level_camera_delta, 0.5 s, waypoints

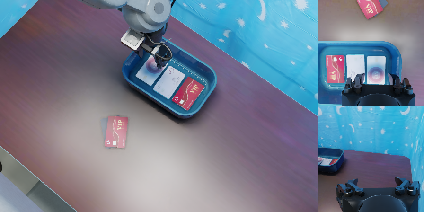R 178 864 20, 33 59 74, 91 0 -41, 89. L -23 1018 462, 0 100 1, -82 0 57, 60. Camera 1092, 0 95 31, 100 0 0

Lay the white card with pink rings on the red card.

L503551503499500500499
